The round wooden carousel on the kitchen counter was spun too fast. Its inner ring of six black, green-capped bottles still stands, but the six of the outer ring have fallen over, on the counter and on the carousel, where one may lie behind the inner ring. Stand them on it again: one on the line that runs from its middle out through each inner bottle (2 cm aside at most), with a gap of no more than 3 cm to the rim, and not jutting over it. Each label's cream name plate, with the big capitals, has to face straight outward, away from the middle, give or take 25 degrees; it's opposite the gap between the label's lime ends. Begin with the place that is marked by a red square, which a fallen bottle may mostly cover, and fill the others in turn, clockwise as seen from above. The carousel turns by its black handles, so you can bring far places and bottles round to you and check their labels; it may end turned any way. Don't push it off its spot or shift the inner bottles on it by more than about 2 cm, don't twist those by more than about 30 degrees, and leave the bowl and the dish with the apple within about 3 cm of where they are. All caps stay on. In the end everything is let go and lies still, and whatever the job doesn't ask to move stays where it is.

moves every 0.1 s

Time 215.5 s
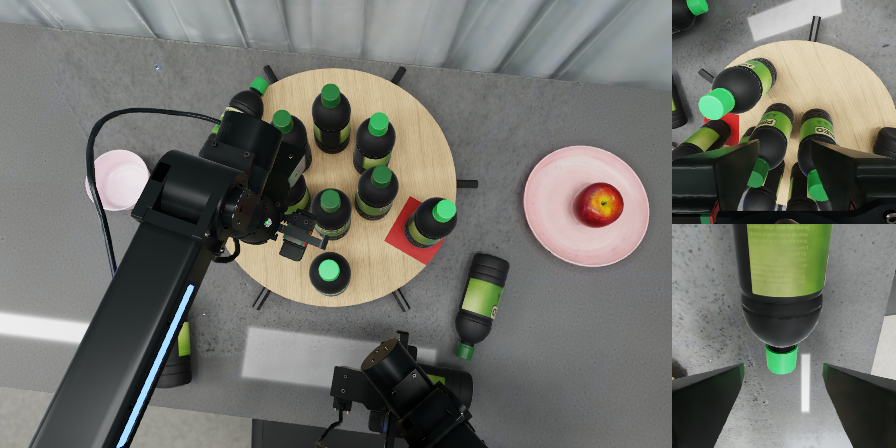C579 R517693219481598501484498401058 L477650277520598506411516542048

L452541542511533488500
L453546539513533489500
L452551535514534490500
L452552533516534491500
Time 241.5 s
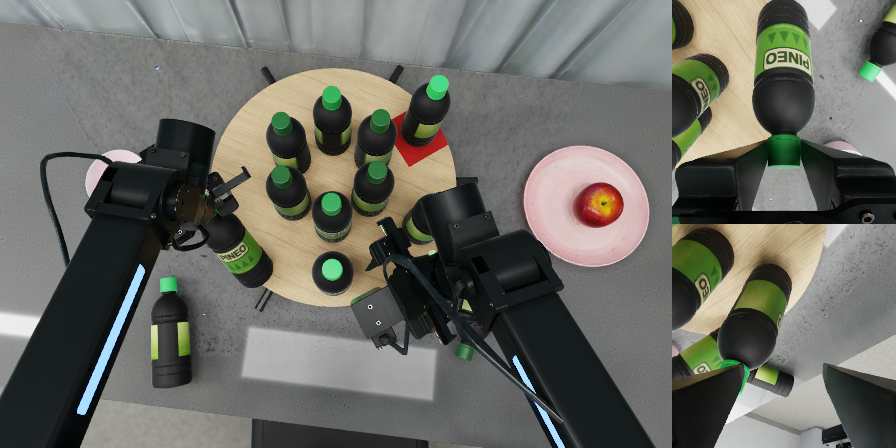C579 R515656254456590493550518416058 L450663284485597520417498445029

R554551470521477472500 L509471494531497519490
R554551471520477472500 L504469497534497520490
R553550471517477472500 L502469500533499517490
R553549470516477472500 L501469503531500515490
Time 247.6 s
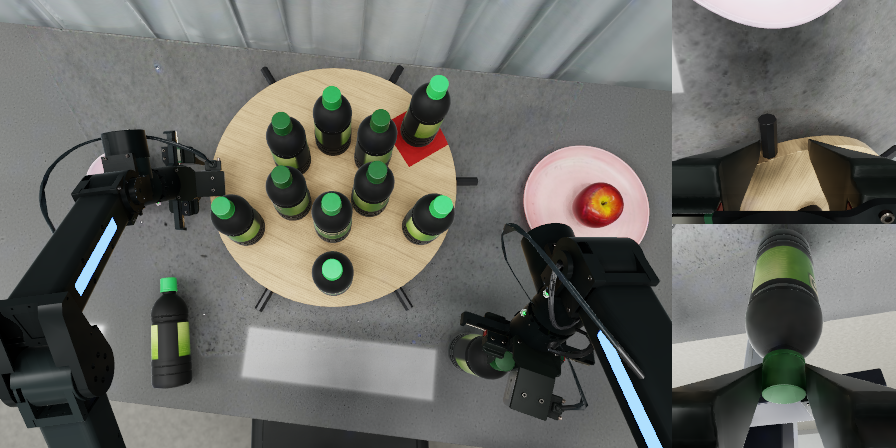C579 R556663229485586452595499469029 L434702310531588537499461592045

R499498499 L492521484492496505474
L492519483492495505478
L492517476492491505487
L493514469491488505500
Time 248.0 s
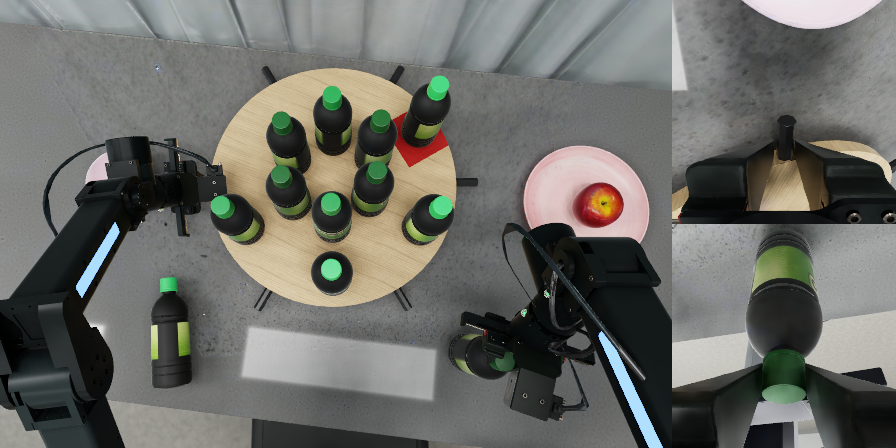C579 R556663229485586452595499469029 L434704307529589537494464593019

L495513455488483504500
L496517440483479503500
L502522426478475501500
L507521425479474500500
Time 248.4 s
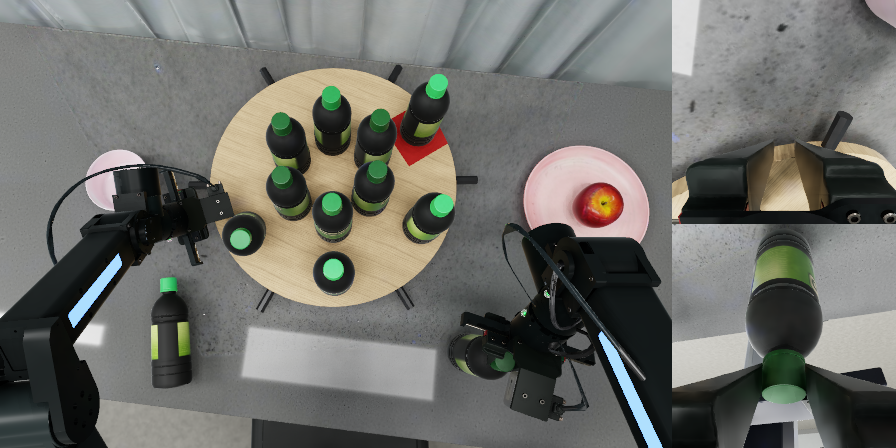C579 R556663229485586452595499469029 L437704290524592532470476592019

L513515431482473500500
L515513433482472500500
L520512437483471499500
L522511440484470498500
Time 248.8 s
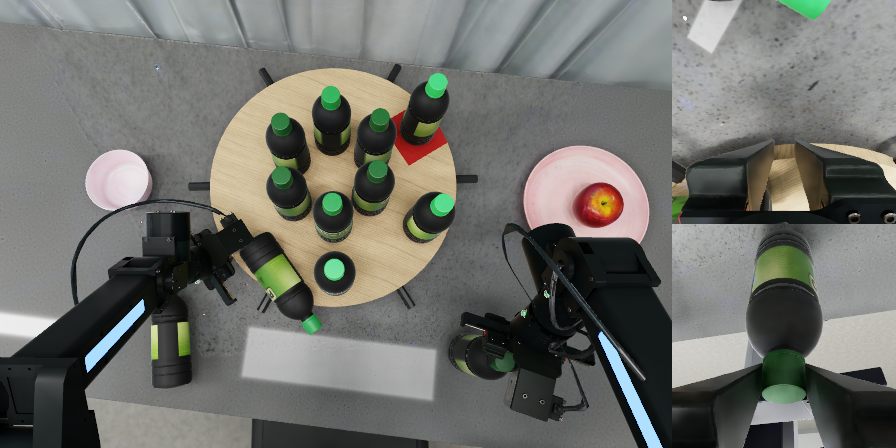C579 R556663229485586452595499469029 L448704270522594524441494581019

L527511443485470497500
L531510446486470497500
L534509451487470496500
L536509455487470495500
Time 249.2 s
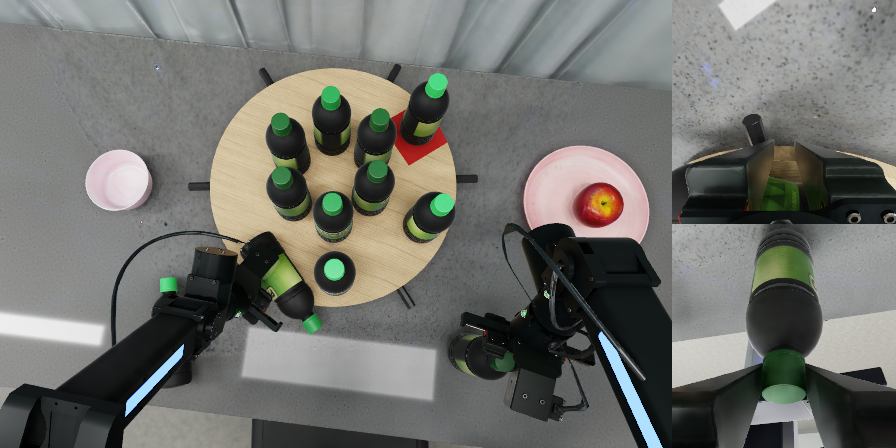C579 R556663229485586452595499469029 L464705256524595521418508556018

L538508461489470495500
L552508457488473490500
L554508462489476488500
L547507469490476489500
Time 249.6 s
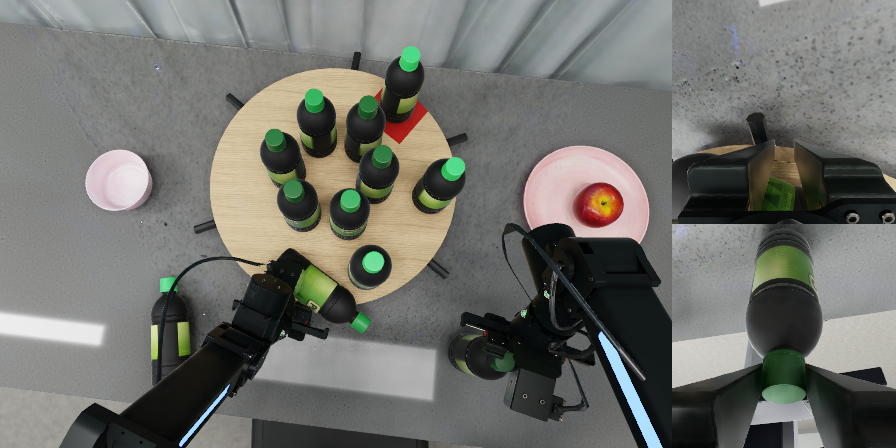C579 R556663229485586452595499469029 L483704247530593523407524527018

L534508478492478493500
L526510483494480497500
L518511488495484499500
L513511490495487500500
